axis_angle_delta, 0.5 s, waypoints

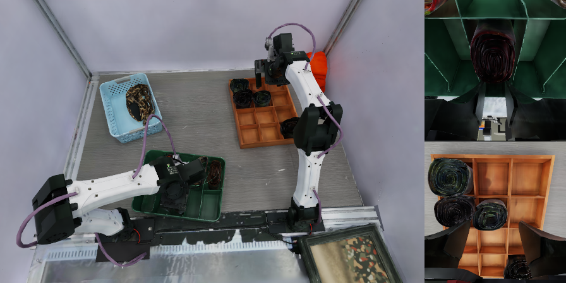R 541 -264 135, 55 5 -83, 8 -100 0, 85. L 54 120 79, -1 2 -100, -17 -99 -2, 31. Camera -104 8 873, 46 -3 -89, -5 -100 1

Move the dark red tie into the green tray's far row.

right position: 0.0 0.0 0.0; gripper: 8.6
left position: 1.7 -0.6 -0.1; rotation: -0.20 0.97 0.16 0.5; gripper: 4.2
